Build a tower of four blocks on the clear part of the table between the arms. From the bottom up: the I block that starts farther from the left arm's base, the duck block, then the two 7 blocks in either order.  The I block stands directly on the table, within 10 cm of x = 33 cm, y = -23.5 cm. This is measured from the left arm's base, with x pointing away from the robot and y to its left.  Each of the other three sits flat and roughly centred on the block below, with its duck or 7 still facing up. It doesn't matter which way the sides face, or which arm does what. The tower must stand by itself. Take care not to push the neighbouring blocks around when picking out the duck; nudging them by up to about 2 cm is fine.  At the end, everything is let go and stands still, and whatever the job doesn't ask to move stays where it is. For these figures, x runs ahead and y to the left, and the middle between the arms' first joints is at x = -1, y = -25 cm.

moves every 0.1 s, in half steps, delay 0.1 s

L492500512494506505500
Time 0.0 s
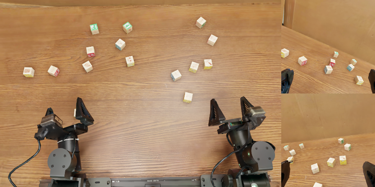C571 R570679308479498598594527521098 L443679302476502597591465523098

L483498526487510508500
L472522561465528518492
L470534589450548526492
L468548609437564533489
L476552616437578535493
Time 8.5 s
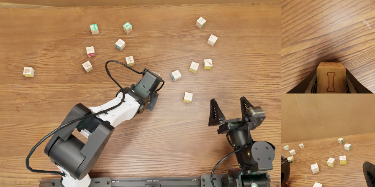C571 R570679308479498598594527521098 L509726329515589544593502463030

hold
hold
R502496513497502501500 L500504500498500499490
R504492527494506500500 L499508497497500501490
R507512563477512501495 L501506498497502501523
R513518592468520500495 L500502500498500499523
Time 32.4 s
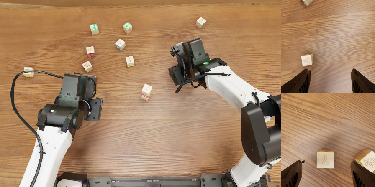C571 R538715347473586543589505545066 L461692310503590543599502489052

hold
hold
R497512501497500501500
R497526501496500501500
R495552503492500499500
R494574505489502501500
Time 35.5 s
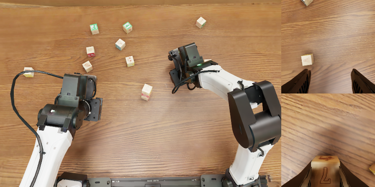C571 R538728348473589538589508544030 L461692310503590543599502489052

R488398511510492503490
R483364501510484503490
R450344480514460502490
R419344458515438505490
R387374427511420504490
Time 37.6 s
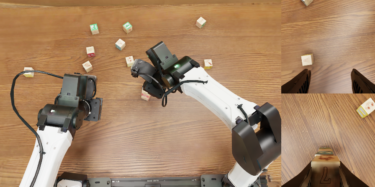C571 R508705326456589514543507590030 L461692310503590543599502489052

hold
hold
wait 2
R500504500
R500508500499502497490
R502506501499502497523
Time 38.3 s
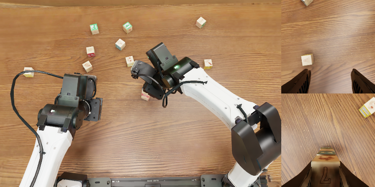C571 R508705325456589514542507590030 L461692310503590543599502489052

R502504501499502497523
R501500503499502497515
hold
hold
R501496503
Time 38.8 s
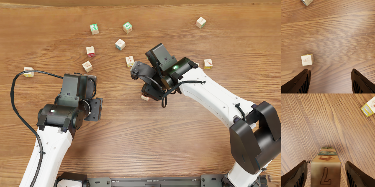C571 R508707325457589512542508590052 L461692310503590543599502489052

R497468510504502501500
R493442515507502504500
R497406510510502507500
R506380502510502507500
R530388472510502507500
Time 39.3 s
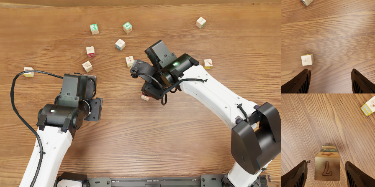C571 R509701323459591509542510590052 L461692310503590543599502489052

R546402454512502508500
R547440452507502504500
R543482457
R526502479
R518502489
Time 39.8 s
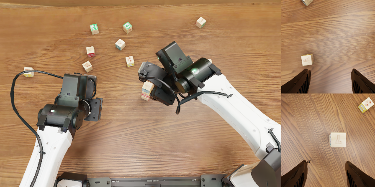C571 R515691315457590512542508590052 L461692310503590543599502489052

R511488497
R511488499
R511486499
R508488502
R505492504
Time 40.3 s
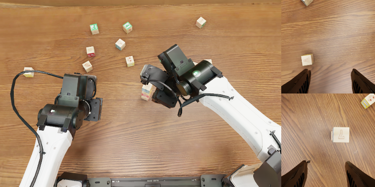C571 R516689315457589513542507590052 L461692310503590543599502489052

hold
hold
hold
hold
hold
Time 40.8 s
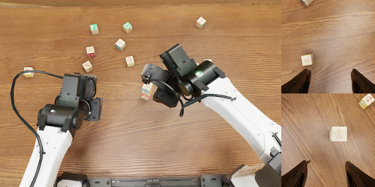C571 R517689315457589514543507590052 L461692310503590543599502489052

hold
hold
hold
hold
hold
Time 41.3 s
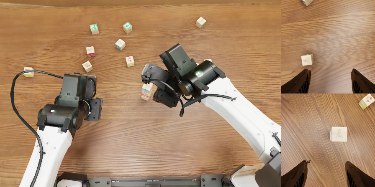C571 R516689315457589513543507590052 L461692310503590543599502489052

hold
hold
hold
hold
hold
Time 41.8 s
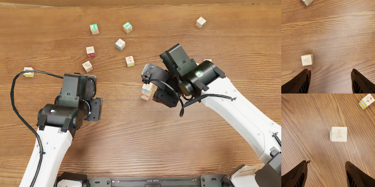C571 R516689315457589513543507590052 L461692310503590543599502489052

done
